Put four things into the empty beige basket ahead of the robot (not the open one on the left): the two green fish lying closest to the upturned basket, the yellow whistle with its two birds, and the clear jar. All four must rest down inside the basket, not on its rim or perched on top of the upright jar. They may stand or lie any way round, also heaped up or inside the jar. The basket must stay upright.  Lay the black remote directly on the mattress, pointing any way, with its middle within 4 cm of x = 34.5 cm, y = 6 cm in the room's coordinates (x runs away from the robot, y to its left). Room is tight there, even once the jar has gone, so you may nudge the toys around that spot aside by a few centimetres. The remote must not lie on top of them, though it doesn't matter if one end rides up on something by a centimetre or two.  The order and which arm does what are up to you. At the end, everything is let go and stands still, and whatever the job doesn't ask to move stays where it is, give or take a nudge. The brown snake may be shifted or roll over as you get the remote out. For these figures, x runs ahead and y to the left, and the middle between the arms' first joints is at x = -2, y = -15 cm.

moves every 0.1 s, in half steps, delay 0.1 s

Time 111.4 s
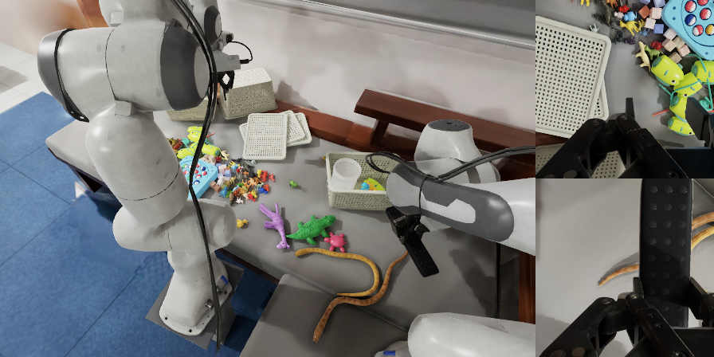C551 R596675344511597480404505471043e587554251 L456645461501600500402500479051e453552344

R397496579493454508490
R397496579493454508490
R397498579493452508490
R397498579492452506490
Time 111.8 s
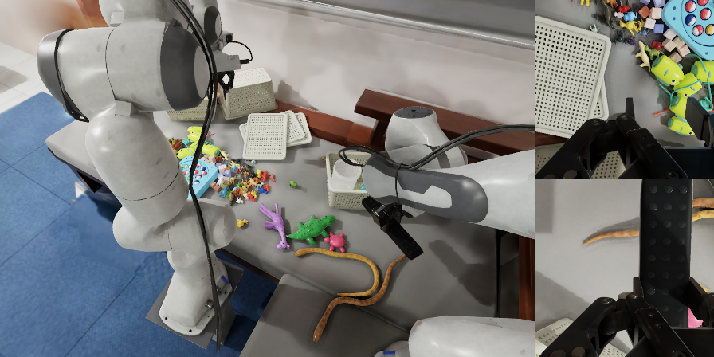C551 R583672354515597482415504447043e588552260 L456645461501600500402500479051e453552344

R399498580494452505490
R402500581493452504490
R402500581494452501490
R401502579494450501490
